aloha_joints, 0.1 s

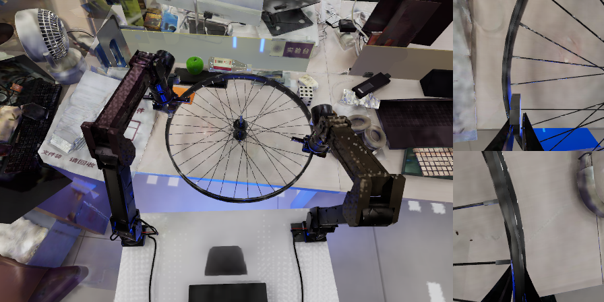R joints -1 77 53 -52 5 19, 263 -318 83, 20 -9 -98, -34 -94 1, 10. L joints -16 115 116 -82 -2 -9, 396 186 170, 12 -1 -99, -12 -99 0, 8. Camera -162 -8 896, 47 0 -88, -3 -100 -1
[-0.284, 2.008, 2.021, -1.432, -0.029, -0.165, 0.09, -0.013, 1.346, 0.922, -0.911, 0.095, 0.336, 0.11]

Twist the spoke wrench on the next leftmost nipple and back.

[-0.279, 2.023, 1.996, -1.396, -0.030, -0.159, 0.00, -0.012, 1.346, 0.919, -0.915, 0.104, 0.328, 0.00]
